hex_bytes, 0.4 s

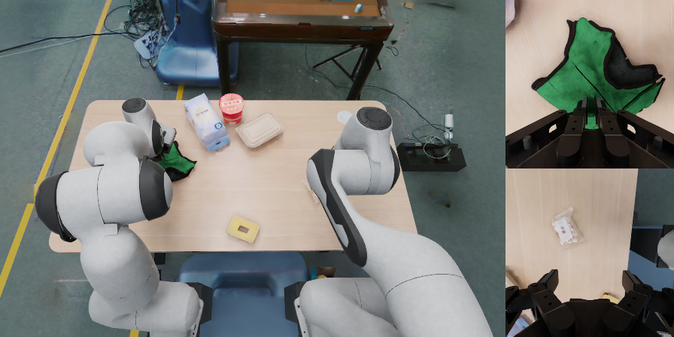R 258 805 339, 1 100 0, 3 0 -100, 85. L -348 1022 532, -3 100 1, -19 0 -98, 10. Camera 1105, 2 91 42, 100 -2 0

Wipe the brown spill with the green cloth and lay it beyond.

80080080080080080000272A75F8B38047FC7F0FFF
